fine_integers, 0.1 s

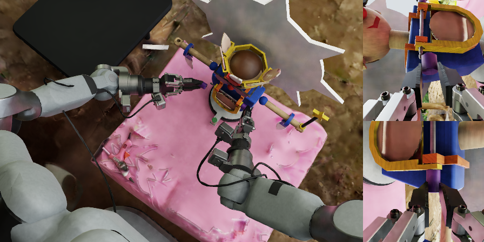R 538 56 173, 81 35 -47, 50 2 87, 16. L 514 222 160, 68 -73 -8, -19 -7 -98, 18. Camera 158 -1 1275, 20 16 -97, 64 -77 0
53786,5592,17302,14578,18417,12385,1593,51431,22218,16007,-9360,18407,-18374,1827

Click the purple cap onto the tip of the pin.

53813,5591,17328,14580,18415,12363,0,53527,23100,17097,-8095,18618,-18130,0
